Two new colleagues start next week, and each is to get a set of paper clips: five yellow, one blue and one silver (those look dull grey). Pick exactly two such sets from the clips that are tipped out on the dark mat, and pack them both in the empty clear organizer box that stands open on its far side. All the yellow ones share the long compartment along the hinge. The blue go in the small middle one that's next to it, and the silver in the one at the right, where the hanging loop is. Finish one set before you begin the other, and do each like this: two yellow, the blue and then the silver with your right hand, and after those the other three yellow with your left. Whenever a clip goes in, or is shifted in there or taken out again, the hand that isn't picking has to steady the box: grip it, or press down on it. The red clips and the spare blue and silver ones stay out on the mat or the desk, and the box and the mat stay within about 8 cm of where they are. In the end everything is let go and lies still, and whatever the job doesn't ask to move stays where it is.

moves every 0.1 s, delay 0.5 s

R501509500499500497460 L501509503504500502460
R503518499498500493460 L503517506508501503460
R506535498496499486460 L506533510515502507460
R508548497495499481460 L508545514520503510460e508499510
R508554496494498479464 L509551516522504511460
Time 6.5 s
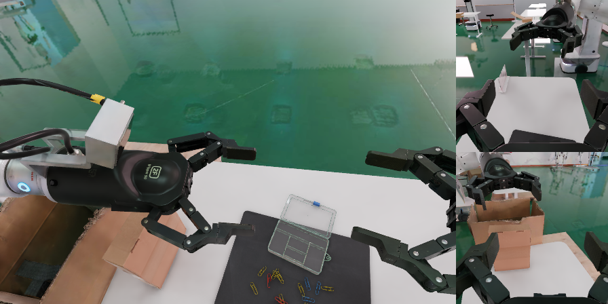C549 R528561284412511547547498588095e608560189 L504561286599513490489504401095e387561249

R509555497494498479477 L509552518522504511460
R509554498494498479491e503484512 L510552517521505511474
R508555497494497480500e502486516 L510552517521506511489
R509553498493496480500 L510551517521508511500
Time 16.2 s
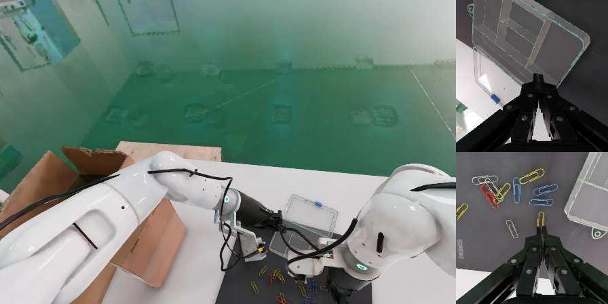C549 R543669278501600500520500598001e575552243 L522671317557582507418557508000e437569270

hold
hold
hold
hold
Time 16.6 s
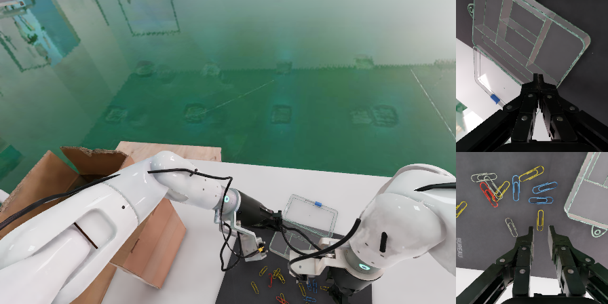C549 R544669278501600500520500598017e575553243 L522671317557582507418557508000e437569270

hold
R500507500
R500513501
R500516500
R500515500
R501511500
R501508501
R500504501
R500502500
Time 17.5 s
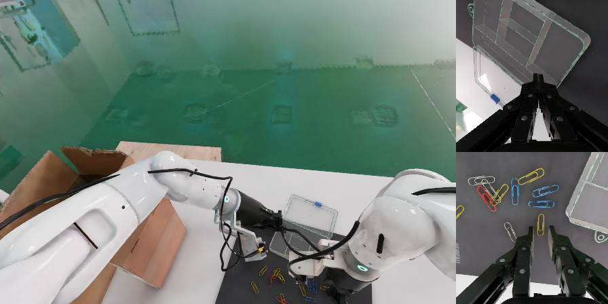C549 R543673278500600500521500598017e575554242 L522671317557582507418557508000e437569270

hold
hold
hold
hold
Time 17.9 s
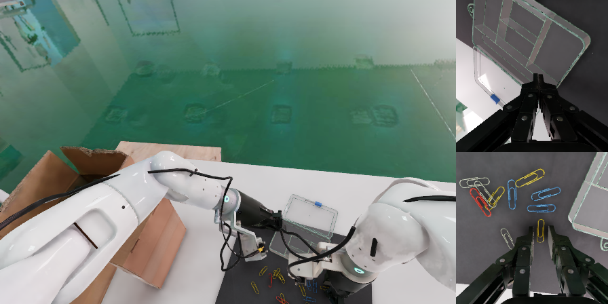C549 R543676278500600500521500598017e574557242 L522671317557582507418557508000e437569270

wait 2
R500502500500499500492
R500502500500499500492
R500502499500499499485
R499502497500499499490
R499502496499499500494
R499502496499500500494
R500502496499500500494
R500502496
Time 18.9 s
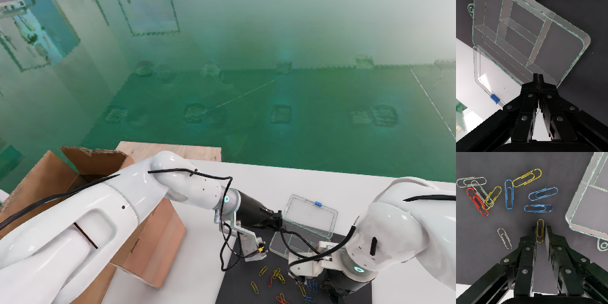C549 R544676279500600501520499598009e574557242 L522671317557582507418557508000e437569270

R500502496
R500502496
R500502496
R500502496
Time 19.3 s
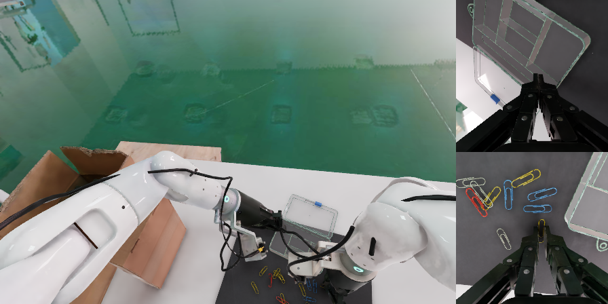C549 R544676279500600501520499598007e573557242 L522671317557582507418557508000e437569270

R500501496
R500499497
R499497497
R500496498
R501491500
R501488501
R502483502
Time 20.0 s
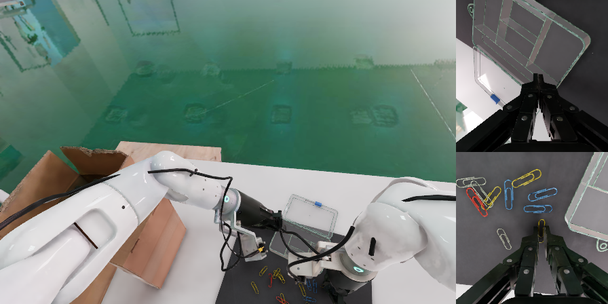C549 R543676279500600501520499598007e573556242 L522671317557582507418557508000e437569270

R501480502
R501486502
R501495501
hold
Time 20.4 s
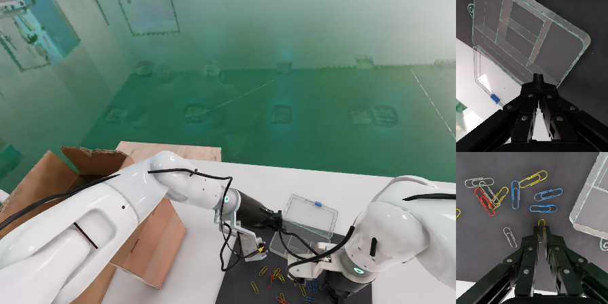C549 R543674278500600500519500598007e574555242 L522671317557582507418557508000e437569270

hold
hold
hold
hold
